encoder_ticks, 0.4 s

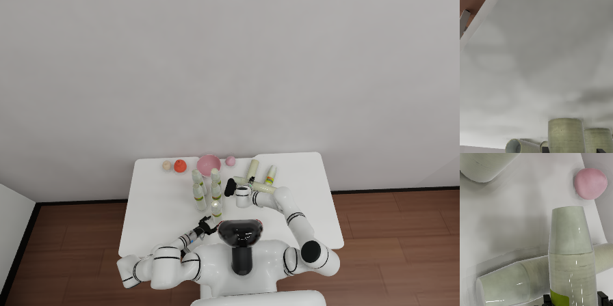R joints 75 118 -157 -45 -143 -64 197, 474 -97 81, 53 -22 -82, 75 -32 58, 58. L joints 0 -93 151 64 -11 33 163, 274 130 52, 57 -67 -48, 76 65 0, 59. Camera -124 31 1406, 52 -1 -85, -5 -100 -2
2905,3386,265,1532,426,1321,4295,58,2051,992,3768,2775,1922,2419,3905,59

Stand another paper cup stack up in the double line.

2901,3386,263,1529,423,1323,4299,39,2095,1062,3767,2847,1926,2431,3906,60
